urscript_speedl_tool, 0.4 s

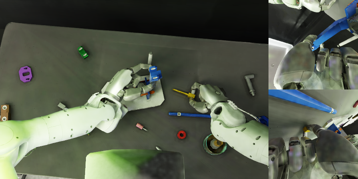R 223 1042 283, -40 90 17, -39 0 -92, 10, tips -46 -82 194, -45 -100 194, -29 -73 101, -9 -77 96, 10 -85 87. L 63 886 306, 95 25 18, -19 0 98, 25, tips -44 80 195, -44 113 194, -23 80 98, -2 81 92, 15 86 84. Camera 1053, 0 96 28, 100 0 0

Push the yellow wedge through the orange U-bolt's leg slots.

speedl(in_tool([-0.023, 0.012, -0.047, -0.03, -0.02, 0.06]), a=5) # right
rq_move(255) # right
set_thumb([0.000, 0.000, 0.000]) # right
set_index([0.000, 0.000, 0.000]) # right
set_middle([0.000, 0.000, 0.000]) # right
set_ring([0.000, 0.000, 0.000]) # right
set_little([0.000, 0.000, 0.000]) # right
speedl(in_tool([0.000, 0.000, 0.000, 0.00, 0.00, 0.00]), a=5) # left
rq_move(255) # left
set_thumb([0.000, 0.000, 0.000]) # left
set_index([0.000, 0.000, 0.000]) # left
set_middle([0.000, 0.000, 0.000]) # left
set_ring([0.000, 0.000, 0.000]) # left
set_little([0.000, 0.000, 0.000]) # left
